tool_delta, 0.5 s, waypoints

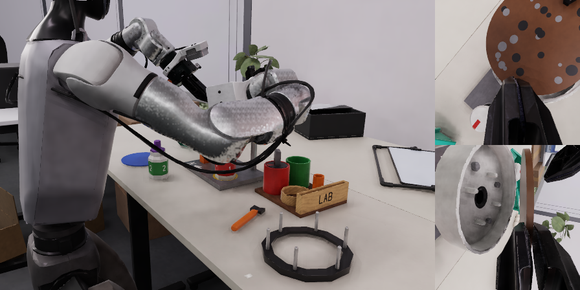R 36 143 763, -34 37 87, -16 -93 33, 5. L -24 141 844, 69 71 -13, -33 15 -93, 0. Camera 327, 0 29 96, 100 0 0

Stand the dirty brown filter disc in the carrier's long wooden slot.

R481486458484482541495 L535475460498491548529
